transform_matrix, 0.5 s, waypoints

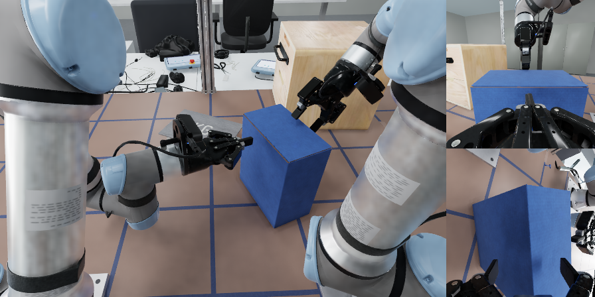R 371 -247 249, -24 61 -75, -22 72 66, 88. L 317 -97 246, 37 -93 -6, -93 -37 0, 0. Camera -168 -14 644, 76 -4 -65, -5 -100 -1
right matrix: -0.944 -0.225 -0.240 0.371 -0.327 0.721 0.611 -0.247 0.036 0.655 -0.755 0.249; gripper: 0.088
left matrix: 0.021 -0.929 0.368 0.317 -0.052 -0.369 -0.928 -0.097 0.998 0.000 -0.056 0.246; gripper: 0.000

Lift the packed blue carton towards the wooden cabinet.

right matrix: -0.928 0.198 -0.316 0.389 -0.084 0.715 0.694 -0.294 0.363 0.670 -0.647 0.256; gripper: 0.008
left matrix: 0.168 -0.934 0.315 0.317 -0.438 -0.357 -0.825 -0.105 0.883 0.001 -0.469 0.208
